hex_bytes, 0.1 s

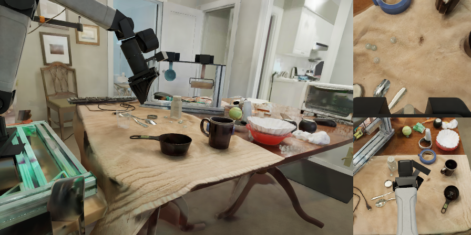R -115 124 697, 47 88 3, -8 7 -99, 14. Camera 232, 2 25 97, 100 -8 0

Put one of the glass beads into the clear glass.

7698207D78017D77DBE4A
